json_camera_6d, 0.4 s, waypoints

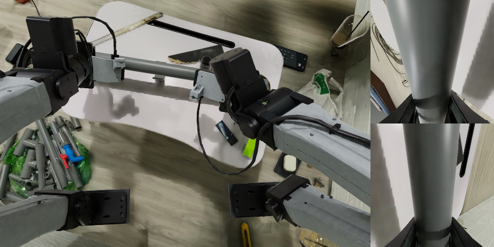R 122 -106 535, 8 -44 89, 14 -88 -45, 33. L -254 -169 542, -17 -46 87, -15 88 44, 33. Camera 569, 2 -23 -97
{"right": {"position": [0.122, -0.106, 0.535], "rotation": [-0.987, -0.161, 0.013, 0.139, -0.883, -0.449], "gripper": 0.033}, "left": {"position": [-0.254, -0.169, 0.542], "rotation": [0.974, 0.051, 0.219, -0.145, 0.885, 0.443], "gripper": 0.033}}

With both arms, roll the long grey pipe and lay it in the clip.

{"right": {"position": [0.128, -0.126, 0.538], "rotation": [-0.987, -0.158, 0.018, 0.123, -0.831, -0.543], "gripper": 0.022}, "left": {"position": [-0.247, -0.189, 0.542], "rotation": [0.977, 0.016, 0.211, -0.131, 0.829, 0.543], "gripper": 0.023}}
